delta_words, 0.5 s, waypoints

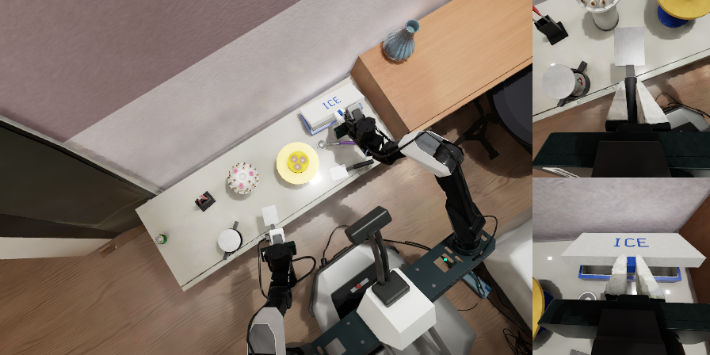R 253 1319 420, -41 49 77, 88 0 47, 14. L 25 1273 -4, -15 76 64, 98 1 22, 16. Camera 1418, 0 99 15, 100 0 0

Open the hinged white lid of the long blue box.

R left 28 up 39 away 51 tipaway 1 tipleft 1 close 3 L right 0 close 16
